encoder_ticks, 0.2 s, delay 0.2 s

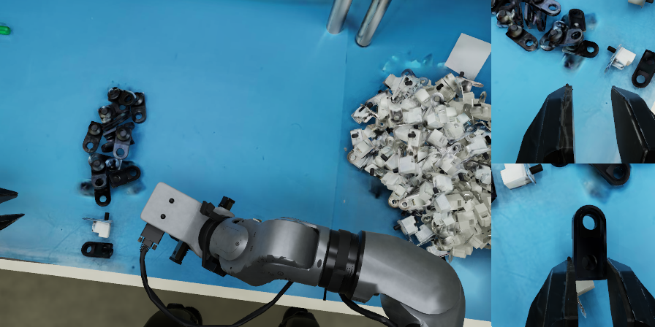R joints -79 -28 71 -10 88 47 -21, 240 94 41, 21 60 -77, 95 -32 1, 18. L joints -1 119 -47 10 -87 -36 -62, 218 279 106, 38 -66 -65, -86 -51 1, 21. Camera 173 -9 837, 18 3 -98, 15 -99 0
1149,1731,2854,1938,3049,2587,1807,18,2035,3407,1513,2163,1062,1642,1343,21

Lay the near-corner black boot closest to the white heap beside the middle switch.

1214,1624,2887,1764,2950,2578,1887,0,2035,3407,1513,2163,1062,1642,1343,22
